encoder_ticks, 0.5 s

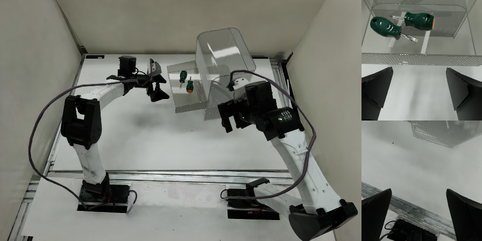R joints 20 63 72 -58 -4 -5, 244 -201 249, 59 29 -76, 46 -89 2, 87. L joints -12 115 82 -7 60 33, 447 72 154, 21 -93 -32, -97 -23 3, 86. Camera -130 -24 913, 47 2 -88, 3 -100 -1
2281,2766,2865,1386,2003,1988,87,1911,3351,2978,1970,2730,2429,86

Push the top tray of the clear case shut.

2284,2790,2859,1394,1978,1970,88,1911,3351,2978,1970,2730,2429,88
